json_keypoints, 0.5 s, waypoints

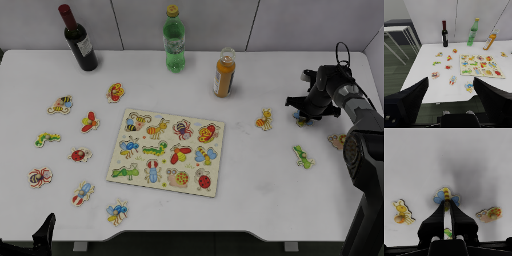R 451 -336 17, 6 -2 -100, -26 -97 0, 11. L 109 307 238, 84 -2 -54, -3 -100 -2, 99. Camera 9 -3 847, 44 0 -90, 1 -100 1
{"right": {"points": [443.5, -334.1, 136.3, 454.6, -321.1, 16.5, 446.6, -351.3, 16.6]}, "left": {"points": [7.8, 309.4, 302.5, 107.0, 247.7, 236.8, 111.0, 366.8, 239.2]}}

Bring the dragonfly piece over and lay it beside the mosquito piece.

{"right": {"points": [444.9, -334.7, 156.1, 454.7, -327.2, 36.3, 449.6, -346.6, 36.4]}}
